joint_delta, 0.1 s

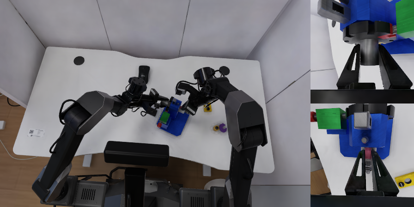R joints 18 124 -93 45 22 -47, 368 -141 121, -1 45 -89, 92 -35 -19, 9. L joints -35 137 -75 -29 -33 81, 395 -59 93, 22 -85 -49, -65 24 -72, 26. Camera 40 -35 947, 37 2 -93, 9 -100 1

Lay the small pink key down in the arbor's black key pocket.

R496452617364509493491 L500500501497498501488
